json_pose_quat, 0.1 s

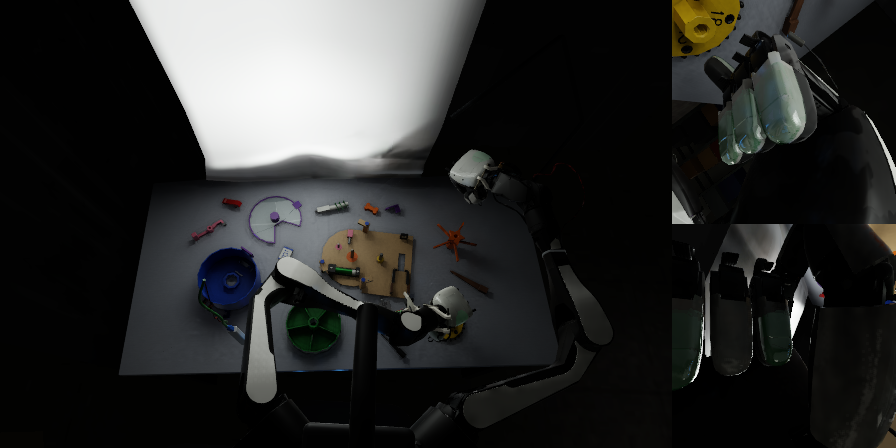R 539 -273 208, -25 34 -91, -82 -57 1, 0, tips 44 82 60, 46 61 67, 19 76 -1, 32 72 -13, 47 73 -29. L 213 -237 60, -32 -27 -91, 66 -75 -1, 36, tips 14 -102 67, 19 -42 74, 9 -76 -4, 27 -74 -14, 44 -77 -30. Camera -31 42 1209, 42 2 -91, 5 -100 0
{"right": {"position": [0.539, -0.273, 0.208], "rotation": [0.097, -0.866, 0.451, 0.193], "gripper": 0.000, "thumb": [0.044, 0.082, 0.060], "index": [0.046, 0.061, 0.067], "middle": [0.019, 0.076, -0.001], "ring": [0.032, 0.072, -0.013], "little": [0.047, 0.073, -0.029]}, "left": {"position": [0.213, -0.237, 0.060], "rotation": [0.070, 0.913, 0.346, -0.203], "gripper": 0.036, "thumb": [0.014, -0.102, 0.067], "index": [0.019, -0.042, 0.074], "middle": [0.009, -0.076, -0.004], "ring": [0.027, -0.074, -0.014], "little": [0.044, -0.077, -0.030]}}

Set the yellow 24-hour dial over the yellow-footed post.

{"right": {"position": [0.539, -0.273, 0.209], "index": [0.046, 0.062, 0.067]}, "left": {"position": [0.219, -0.237, 0.062], "rotation": [0.074, 0.914, 0.349, -0.194], "gripper": 0.041, "index": [0.019, -0.043, 0.074]}}
